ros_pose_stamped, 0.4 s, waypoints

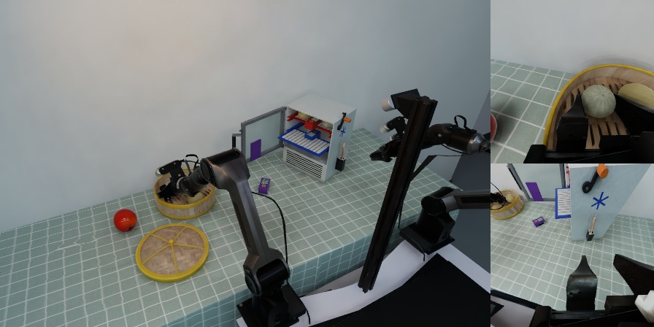R 224 -254 202, 72 19 -66, 26 -96 0, 52. L 550 384 46, 79 18 -58, 22 -98 0, 57. Camera -441 580 841, 73 -37 -58, -45 -89 0
right_pose: {position: {x: 0.2238, y: -0.2543, z: 0.2018}, orientation: {x: -0.904, y: -0.122, z: -0.407, w: 0.053}}
right_gripper: {position: 0.0517}
left_pose: {position: {x: 0.5496, y: 0.3838, z: 0.0456}, orientation: {x: -0.884, y: -0.099, z: -0.454, w: 0.050}}
left_gripper: {position: 0.0573}

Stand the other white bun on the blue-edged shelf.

right_pose: {position: {x: 0.2238, y: -0.2535, z: 0.2020}, orientation: {x: -0.906, y: -0.122, z: -0.402, w: 0.055}}
right_gripper: {position: 0.0521}
left_pose: {position: {x: 0.5509, y: 0.3845, z: 0.0482}, orientation: {x: -0.881, y: -0.098, z: -0.459, w: 0.051}}
left_gripper: {position: 0.0509}
